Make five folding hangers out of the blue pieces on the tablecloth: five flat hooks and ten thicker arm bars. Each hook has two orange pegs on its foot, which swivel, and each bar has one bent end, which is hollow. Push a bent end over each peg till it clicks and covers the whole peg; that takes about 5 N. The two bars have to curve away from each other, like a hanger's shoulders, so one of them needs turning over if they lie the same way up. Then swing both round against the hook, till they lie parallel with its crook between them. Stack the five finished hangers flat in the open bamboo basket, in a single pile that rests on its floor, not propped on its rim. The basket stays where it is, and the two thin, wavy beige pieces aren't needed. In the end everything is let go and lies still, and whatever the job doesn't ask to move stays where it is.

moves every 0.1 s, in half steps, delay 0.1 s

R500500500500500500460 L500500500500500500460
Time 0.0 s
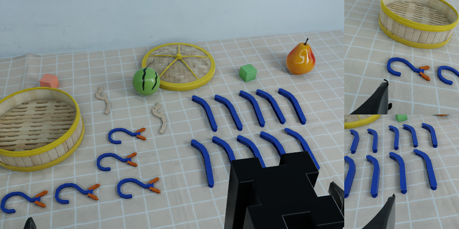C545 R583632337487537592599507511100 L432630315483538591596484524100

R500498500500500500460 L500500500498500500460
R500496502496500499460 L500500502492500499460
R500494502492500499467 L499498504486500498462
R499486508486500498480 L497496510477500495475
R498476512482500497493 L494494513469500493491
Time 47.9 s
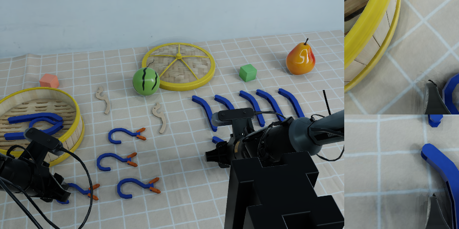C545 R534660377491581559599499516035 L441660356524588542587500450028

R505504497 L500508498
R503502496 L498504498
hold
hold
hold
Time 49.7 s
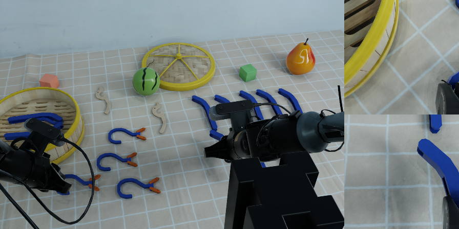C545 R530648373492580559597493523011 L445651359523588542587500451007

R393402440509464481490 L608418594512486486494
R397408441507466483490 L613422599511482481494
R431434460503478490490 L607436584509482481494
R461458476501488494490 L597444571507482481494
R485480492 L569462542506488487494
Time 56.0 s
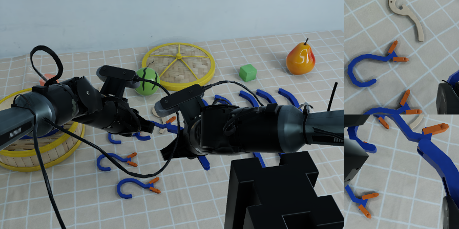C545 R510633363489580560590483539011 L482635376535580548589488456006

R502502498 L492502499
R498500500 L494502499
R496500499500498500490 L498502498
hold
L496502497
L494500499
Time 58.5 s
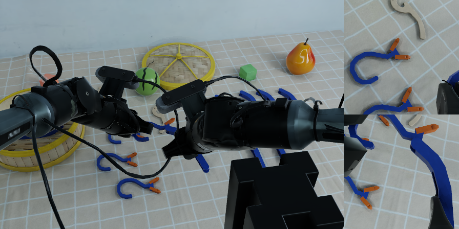C545 R513627361491582556590483540031 L482635376534581548589489456006

R616512549459512488500 L503494490495494491495
R636536552453516487500 L507488483490488484495
R643556547451520491500 L511478465482476471495
R641570543450522495500 L513468451473466462495
R636580538451524501500 L518456434461454446495
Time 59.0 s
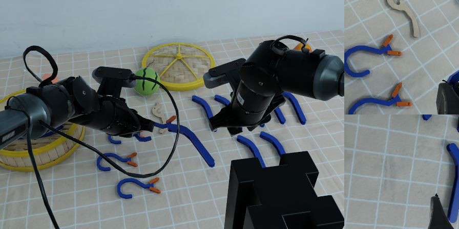C545 R541634372504596527594487532031 L483632371538580547591476466006

R630582535455526506500 L519448422453444437495
R609570530464524509500 L525438409444438425495
R588558523470520510500 L528432401437436420495
R553536514481512507500 L529428395431438415495
R527518506489506505500 L532426391428442413495
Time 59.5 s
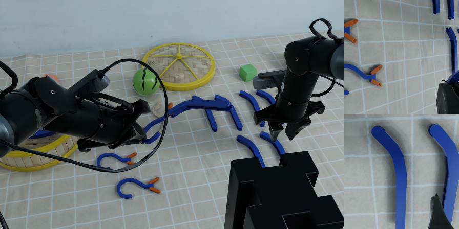C545 R564649378502600502598497518031 L488618353558571540570432520006

R512506502495504503500 L532422389424446410495
L534420390422452410495
L534416388420458410495
L535414386418466409495
L534414390420474412495
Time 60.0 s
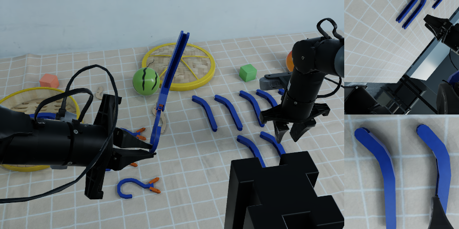C545 R564649378501600501598499517031 L493602331582546534507433574006

L533416394421482414495
L530424407432490426495
L524432419441496435495
L517448440455500451495
L513460453465502463495
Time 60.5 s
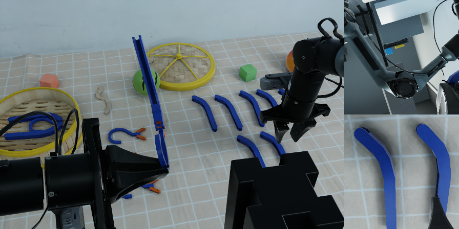C545 R564649378501600500599499517031 L499587313594517530474477594006

L508474471479504475495
L507484483488504484495
L506490489493504491495
L503494490495504495495
L503494492497504495495
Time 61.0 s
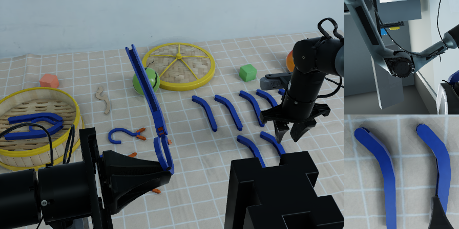C545 R564649378501600500599499517031 L499584310595510529472487595005

L503496492497504495495
L503496494
L503498496
hold
hold
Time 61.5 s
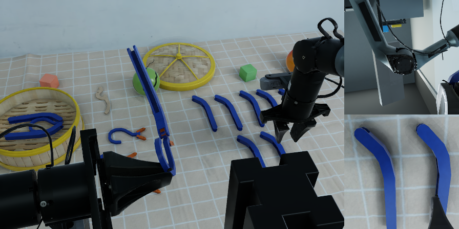C545 R564649378501600500599499517031 L500584309596509528473488596005

hold
R500514500
R500530500
R500552500
R500570498
R500560498
R500544500
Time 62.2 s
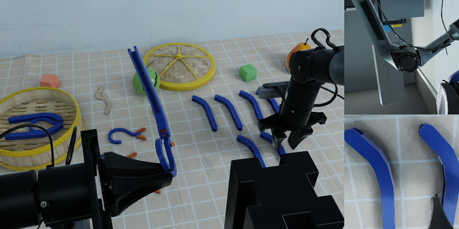C545 R565658378501600499599499517031 L500584309596509528473489596005

R500524500
R500512500
R500508498
R501506496
R501506496
